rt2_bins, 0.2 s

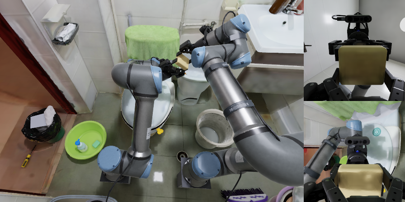R 482 -106 821, 22 59 -78, 0 -80 -60, 77. L 446 -103 817, -23 -59 77, 0 80 61, 77. Camera -179 28 1376, 56 2 -83, 6 -100 2

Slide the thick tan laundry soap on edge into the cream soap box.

0 128 128 128 128 128 128 148 128 128 128 128 128 128 0
